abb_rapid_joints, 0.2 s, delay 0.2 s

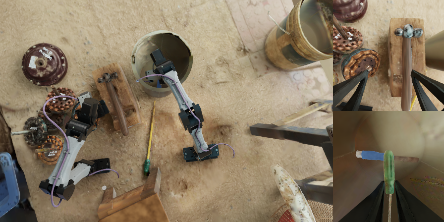R joints 19 133 121 -74 2 -72, 444 -158 109, 8 -1 -100, 100 3 8, 20. L joints -26 82 75 -59 -13 -38, 313 201 226, 46 4 -89, 23 -97 8, 89. Camera 194 -124 1305, 5 -2 -100, -13 -99 1
T_ROB_R: MoveAbsJ [19.5,132.9,120.5,-73.5,1.9,-72.1], vmax, fine, tool0;
T_ROB_R: g_MoveTo 20.2;
T_ROB_L: MoveAbsJ [-26.0,82.0,75.0,-59.2,-13.4,-37.6], vmax, fine, tool0;
T_ROB_L: g_MoveTo 89.0;

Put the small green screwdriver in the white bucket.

T_ROB_R: MoveAbsJ [20.1,137.1,119.9,-73.5,2.9,-71.5], vmax, fine, tool0;
T_ROB_R: g_MoveTo 0.0;
T_ROB_L: g_MoveTo 89.6;
